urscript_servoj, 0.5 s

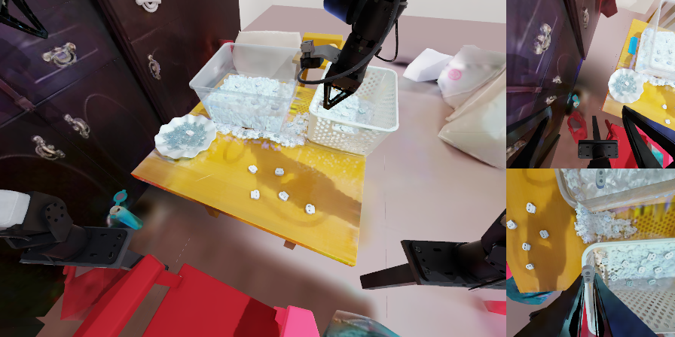R joints 36 111 102 -73 -7 -30, 314 -151 152, 5 18 -98, 91 -41 -3, 15. L joints 12 77 99 -83 5 11, 280 445 318, 50 2 -87, 0 -100 -2, 98. Camera -83 0 424, 59 6 -81, 5 -100 -3
servoj([0.6210, 1.9401, 1.7780, -1.2679, -0.1164, -0.5149]) # right
rq_move(215) # right
servoj([0.2155, 1.3450, 1.7304, -1.4440, 0.0896, 0.1879]) # left
rq_move(0) # left

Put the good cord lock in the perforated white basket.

servoj([0.4012, 1.8941, 1.6690, -1.1582, -0.2138, -0.7761]) # right
rq_move(229) # right
